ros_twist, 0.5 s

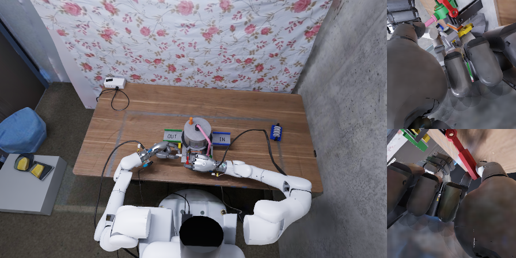R 365 56 74, 35 63 -69, -15 -69 -70, 12, tips -54 -152 226, -53 -173 228, -21 -142 134, -1 -145 130, 17 -145 120. L 410 106 123, -37 -85 -37, 91 -25 -33, 11, tips -72 156 213, -72 178 214, -35 150 115, -15 151 116, 7 157 113. Camera -93 26 1264, 51 0 -86, 5 -100 2

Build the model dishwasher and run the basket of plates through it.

right_twist: {linear: {x: 0.008, y: 0.000, z: -0.003}, angular: {x: 0.00, y: 0.00, z: 0.00}}
right_gripper: {position: 0.000}
right_thumb: {thumb_x: 0.000, thumb_y: 0.000, thumb_z: 0.000}
right_index: {index_x: 0.000, index_y: 0.000, index_z: 0.000}
right_middle: {middle_x: 0.000, middle_y: 0.000, middle_z: 0.000}
right_ring: {ring_x: 0.000, ring_y: 0.000, ring_z: 0.000}
right_little: {little_x: 0.000, little_y: 0.000, little_z: 0.000}
left_twist: {linear: {x: 0.000, y: 0.000, z: 0.000}, angular: {x: 0.00, y: 0.00, z: 0.00}}
left_gripper: {position: 0.000}
left_thumb: {thumb_x: 0.000, thumb_y: 0.000, thumb_z: 0.000}
left_index: {index_x: 0.000, index_y: 0.000, index_z: 0.000}
left_middle: {middle_x: 0.000, middle_y: 0.000, middle_z: 0.000}
left_ring: {ring_x: 0.000, ring_y: 0.000, ring_z: 0.000}
left_little: {little_x: 0.000, little_y: 0.000, little_z: 0.000}
